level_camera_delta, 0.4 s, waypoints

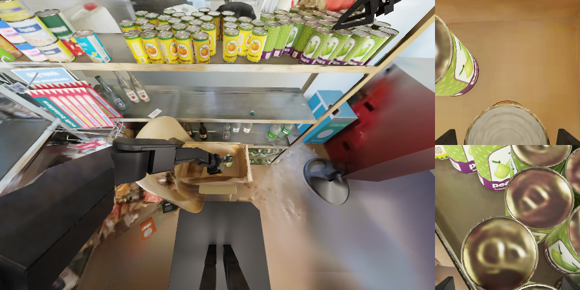R 380 133 509, -56 72 40, 59 1 81, 65. L 23 704 244, 54 84 2, 3 0 -100, 61. Base. Camera 246, 1 87 49, 100 -1 0

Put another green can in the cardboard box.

R470506510498498497495 L501478488498502501501 B500500500
